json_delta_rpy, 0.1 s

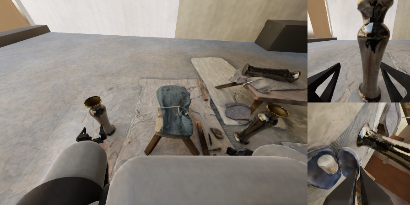R 302 -530 59, 60 -66 -45, 54 -9 84, 7. L 402 414 169, 96 22 18, 23 -97 0, 90. Base. Camera 64 60 731, 70 0 -71, 0 -100 1

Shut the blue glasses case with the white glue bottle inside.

{"right": {"position": {"x": -1.6, "y": 2.8, "z": -0.3}, "rotation": {"roll": 0.1, "pitch": -0.1, "yaw": 0.1}, "grip": 0.07}}
